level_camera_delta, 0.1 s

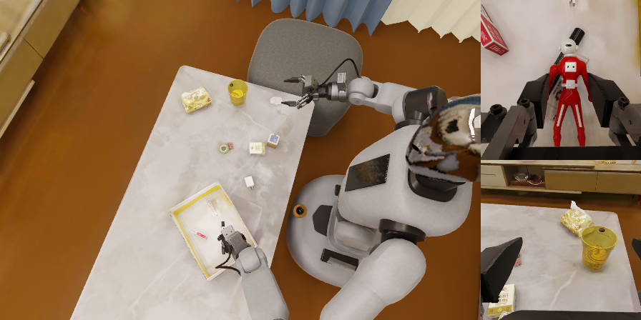R 179 1096 652, -95 28 15, 15 1 99, 98. L -42 1313 108, -30 87 38, 84 5 55, 38. Camera 1360, 1 95 31, 100 -1 0

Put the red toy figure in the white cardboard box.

R500500500 L496506498499499500462
